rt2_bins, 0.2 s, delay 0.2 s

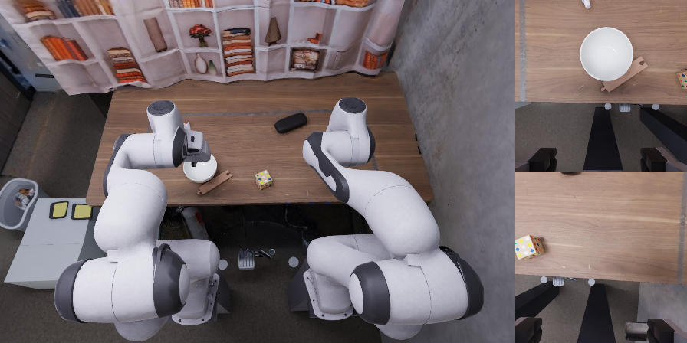R 328 -242 313, -2 -1 -100, 4 -100 1, 78. L 332 260 301, -6 0 -100, 1 -100 0, 60. Camera -190 27 1239, 46 -2 -89, -3 -100 1

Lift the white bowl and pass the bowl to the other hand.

0 128 128 128 128 128 128 0 152 138 96 119 148 125 112
